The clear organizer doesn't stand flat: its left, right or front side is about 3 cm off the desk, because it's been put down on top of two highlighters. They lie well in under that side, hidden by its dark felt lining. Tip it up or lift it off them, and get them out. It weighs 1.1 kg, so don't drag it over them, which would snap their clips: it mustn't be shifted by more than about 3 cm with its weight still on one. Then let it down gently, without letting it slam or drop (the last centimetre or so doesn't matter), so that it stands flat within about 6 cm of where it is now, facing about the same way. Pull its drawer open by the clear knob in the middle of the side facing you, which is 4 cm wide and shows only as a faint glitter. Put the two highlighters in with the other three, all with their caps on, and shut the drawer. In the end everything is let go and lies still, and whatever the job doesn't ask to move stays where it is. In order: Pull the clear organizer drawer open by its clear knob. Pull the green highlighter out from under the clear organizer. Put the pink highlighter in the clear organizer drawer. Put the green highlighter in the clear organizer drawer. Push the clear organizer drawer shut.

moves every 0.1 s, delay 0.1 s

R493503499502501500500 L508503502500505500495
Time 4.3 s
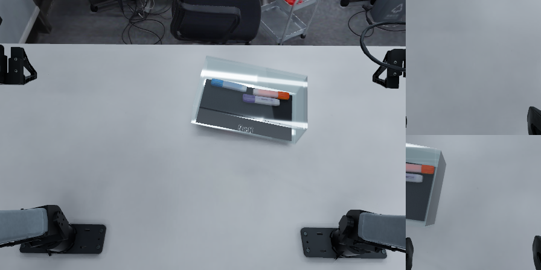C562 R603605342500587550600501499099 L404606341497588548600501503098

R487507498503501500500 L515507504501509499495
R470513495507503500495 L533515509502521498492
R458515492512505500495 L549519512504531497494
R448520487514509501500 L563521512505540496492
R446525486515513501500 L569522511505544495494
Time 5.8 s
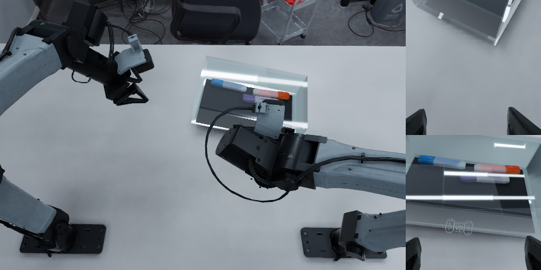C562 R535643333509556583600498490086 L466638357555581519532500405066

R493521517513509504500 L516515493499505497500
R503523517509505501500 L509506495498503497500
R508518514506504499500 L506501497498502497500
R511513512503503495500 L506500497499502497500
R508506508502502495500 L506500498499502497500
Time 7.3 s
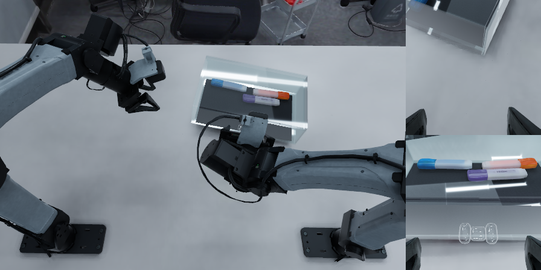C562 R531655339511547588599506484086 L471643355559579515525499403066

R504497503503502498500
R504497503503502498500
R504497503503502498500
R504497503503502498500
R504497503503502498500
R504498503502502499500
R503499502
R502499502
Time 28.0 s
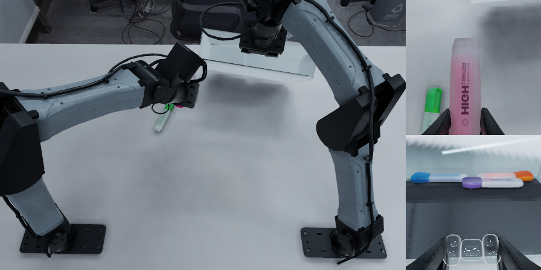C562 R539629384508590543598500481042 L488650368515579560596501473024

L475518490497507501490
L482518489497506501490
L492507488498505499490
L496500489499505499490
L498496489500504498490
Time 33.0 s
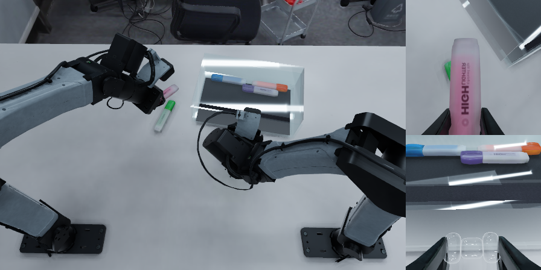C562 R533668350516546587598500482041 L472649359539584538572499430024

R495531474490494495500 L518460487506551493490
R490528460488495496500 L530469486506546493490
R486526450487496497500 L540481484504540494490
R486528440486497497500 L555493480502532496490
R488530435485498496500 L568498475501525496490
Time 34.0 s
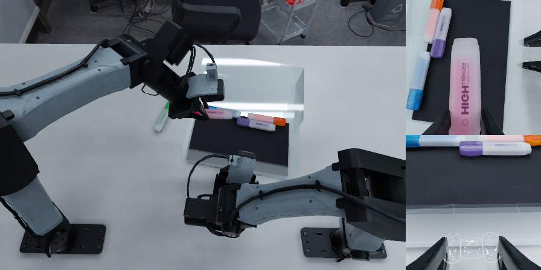C562 R526668315516555582598500482041 L508639340560580498496501400024

R504531467491502490500 L574508478498507500490
R501519484497501494539 L567512480498506501490
R496507498502501498539 L561516482499505501490
R497509495499501498520 L545526487498503502490
R500513488494501497500 L533533491498502502490
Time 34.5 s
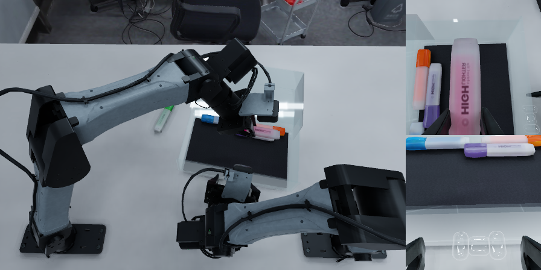C562 R523666309514553584598503482079 L535642330560579490482501402024

R502518481489501495500 L520536497
R502521476486501495500 L512536501
R503524479487501494500 L505534499498499503490
R506525484488502494500 L501535496497499505490
R508524488490502493500 L501528496497499505490
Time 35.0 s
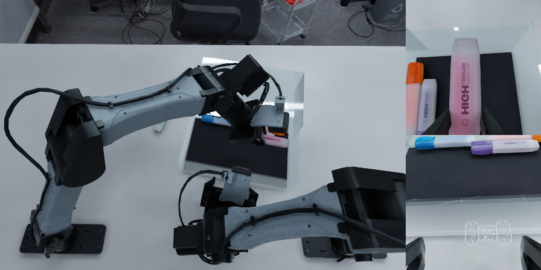C562 R521665305511556582598506483079 L542650329562578490481503402024

R508523489491502492500 L501524496497499505490
R508523490492501492500 L502521496497499504490
R507523490492501492500 L502521496497499504490
R507524490492501492500 L502521496497499504490
R507524490492501492500 L502520496497500504490
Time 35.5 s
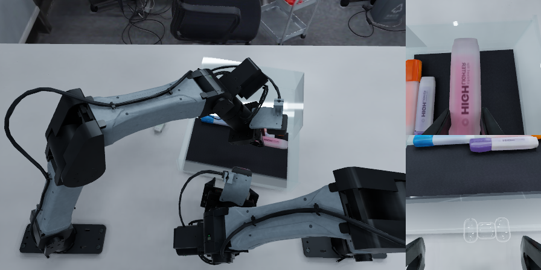C562 R521665305511557581598506482079 L541651329562578490481503402024

R507524490492501492500 L502519496497500504490
R507523490492501492500 L502519496497500504490
R507523490492501492500 L502519496497500504490
R507522491493501492500 L502519496497500504490
R506521492494501493500 L502519496497500504490
R506521492494501492500 L502516496497500503490
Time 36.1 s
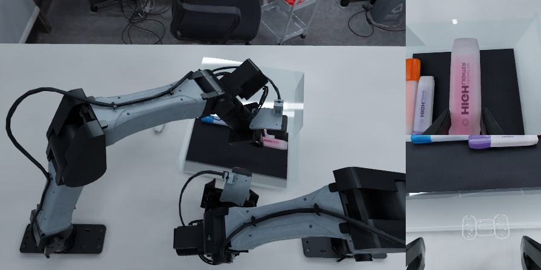C562 R521665305511559580598506482079 L541653329561579490481502402024

R506521492494501492500 L502509497
R506521492494501493500 L501501499
R506521492494501493500
R507521492494501492500
R506521492494501492500
R506521492494501493500
R506521492494501493500
R506521493495501493500
R506521493495501493500
R506521493495501493500
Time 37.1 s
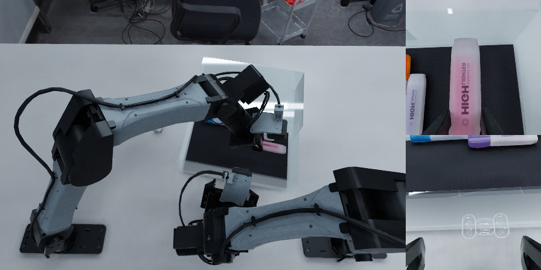C562 R521665304511559580598506481079 L541657328559580488481499402024

R506521493495501492500
R506521493495500492500
R506519494495500493500
R506517494496500493500
R506517495496500493500
R506517495496500493500 L502506500
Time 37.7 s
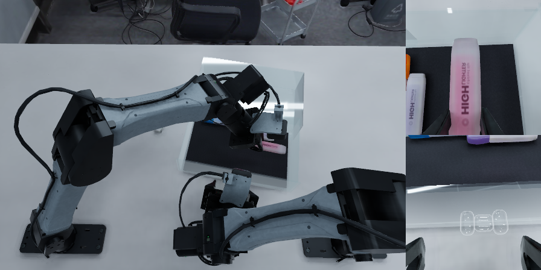C562 R521666304512560579598505481079 L541657328559580488482499402024

R506517495496501493500 L502512500
R506517495496501493500 L502529499
R506517495496500493500 L500545497
R505516496496500494500 L495555495498500504490
R506516496496500493500 L493555494497499505490
R506516496496500493500 L494540495498499504490
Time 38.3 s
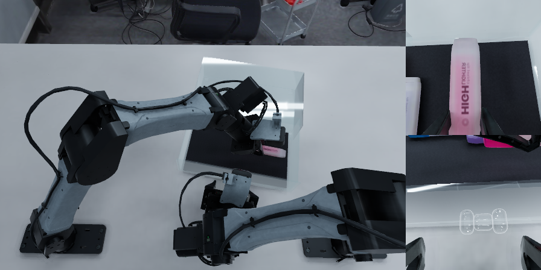C562 R521666304512560579598505481079 L544667329561579489481501402024

R506516496496500493500 L494526496
R506516496496500493500 L495515497500500502518
R506516496496500493500 L495511498500500501518
R505515496497500494500 L495510498500500501515
R504510497498500496500 L494511497
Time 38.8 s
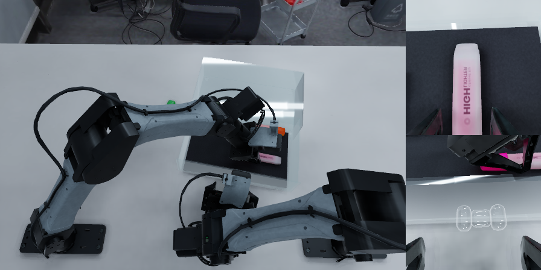C562 R522668303514561578598502481079 L544674329560579489482500402041

R503505498 L494510497
R502503499 L494509498
R502503499 L494502498
R502503499 L495495498
R502503499 L494476498
R502503499 L497456501500499500500
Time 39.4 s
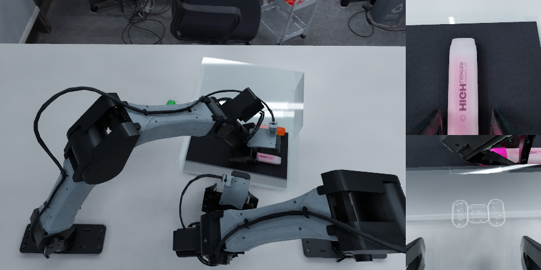C562 R522670303515562577598501480079 L542675328558581487482498402041

R502503499 L495436509502494498505
R502503500 L490424515504489496505
R502502500 L472430522504479497506
R502502500 L458440531504470500500
R502502500 L437461536501461505506
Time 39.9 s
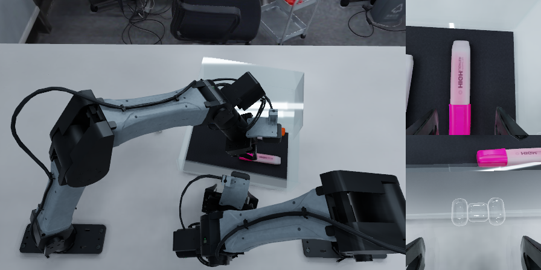C562 R522670302515562577598500481079 L537658328556582491492494400048

R502502500 L426481537498455509500
R502502500 L421491536497453511506
R502501500 L421491536497452511500
R502501500 L420488536498452510505
R502501500 L420486536499452510500
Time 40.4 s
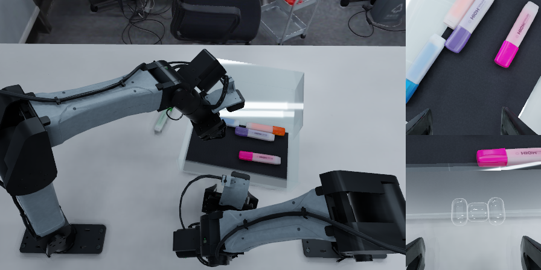C562 R522670302515562577598500481079 L510651340544589513544491411057

R502501500 L422492538500454509500
R502501500 L425499540500456509500
R502501500 L431512541500462509500
R502501500 L436521541500467508500
L448532534500475507500
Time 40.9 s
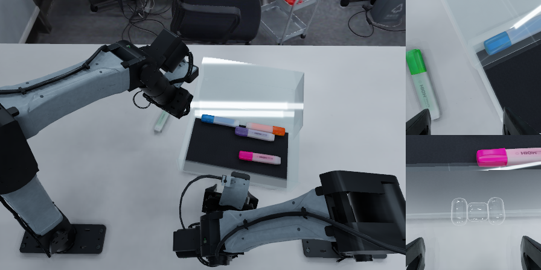C562 R522670302515562577598500481079 L484650355524593527584494447059

L458543528499481507500
L471546514499489507500
L479542506499493506500
L484530501500496505500
L485522500500496505500
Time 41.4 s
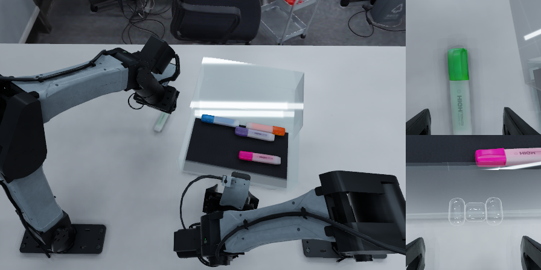C562 R523670302515562577598499481079 L475664364516594530593496463059

L486515500500497505500
L486511501500497504500
L487509501501497504500
L487508501501497504500
L486508500500497504500
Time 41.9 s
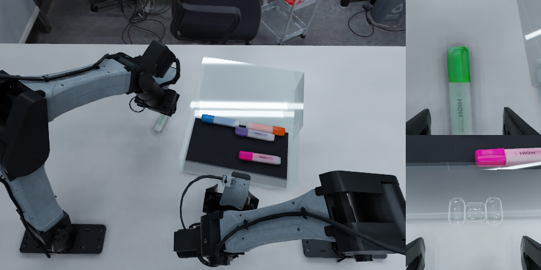C562 R523670302515562577598499481079 L474666364515594530593497463059

L486508500500497504500
L487508500500497504500
L487508500500497504500
L487508500501498504500
L487508500501498504500
L487508500500498504500
L487507500500498504500
L487507500501498504500
L487506500501498504500
L487507500500498504500
L487506500501498504500
L487506500501498504500
L487506500501498504500
L487506500501498504500
L487506500500498504500
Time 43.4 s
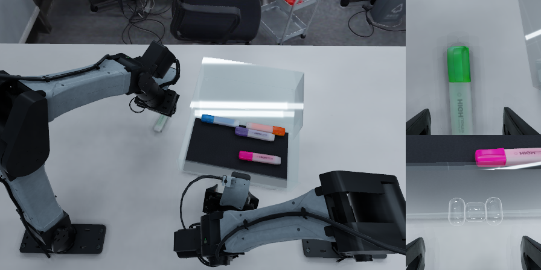C562 R523670302515562577598499481079 L474667364515594530593497464059

L489504501501498504500
L493501502
L495501501
L496501500
L496501500
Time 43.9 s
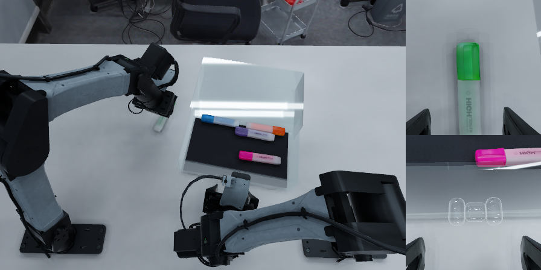C562 R523670302515562577598499481079 L472668364512595530594499465059

L496501500
L495508500
L495515500
L494526499
L493534499
L492533498498500502500
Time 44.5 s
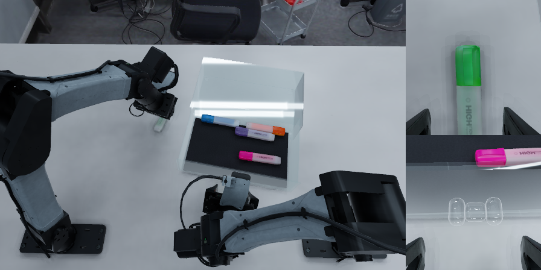C562 R523670302515562577598499481079 L472672365513594532594499465059

L493527497498500502500
L495514498499500502460
L497507499499500501460
L497506498499501501462
L497506498499501501476
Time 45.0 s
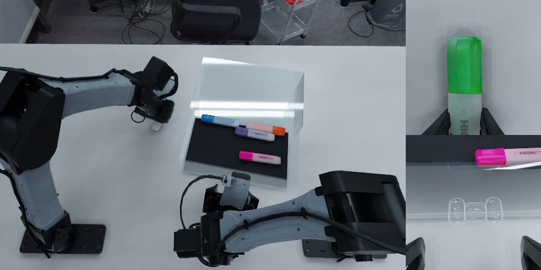C562 R523670302515562577598499481079 L471679365512594532594500466024

L497506497499501501476
L497506497499501501476
L498500497
L498493497
L498477494499503501490
L499459493499506501490
L500441485502517499490
L505426482506526495490
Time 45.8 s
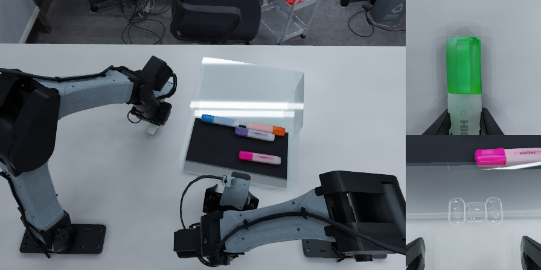C562 R523670302515562577598499481079 L468676360507597524593502463024

L509421474507536493490
L512426467507542493490
L529442467506547493490
L545454469505549494490
L564467472504551494490
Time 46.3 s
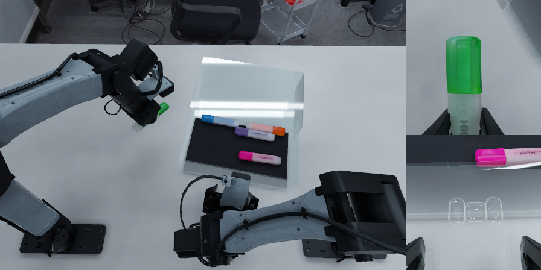C562 R523670302515562577598499481079 L469654347519596519570501428024

L573475474503550494490
L576484475501549495490
L575489474500549496490
L568495476501545495490
L562500478501540494490
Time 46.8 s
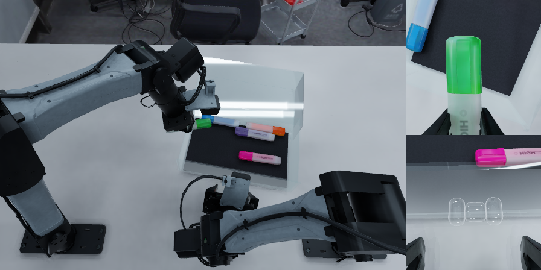C562 R523670302515562577598499481079 L496649337528596503515499401024

L543517481501529495490
L530532485500520496490
L516545488500512497490
L505558486497508500490
L500556485496505501490
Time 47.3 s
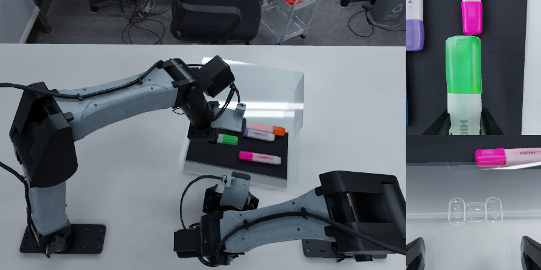C562 R523670302515562577598499481079 L511660333533594498486503401024

L499548486496504501490
L501530488497503500490
L502519490497503500490
L503510491497503499523
L503506492498503499523
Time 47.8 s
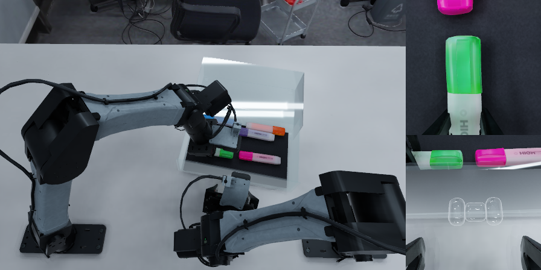C562 R523670302515562577598499481079 L510675332531595496484501401026

L503504491498503499518
L503504491497503499500
L502503491497503499500
L502503492498503499500
L502503492498503499500
L502503492498503499500
L503503492498503499500
L503503492498503499500
L502502493498502499500
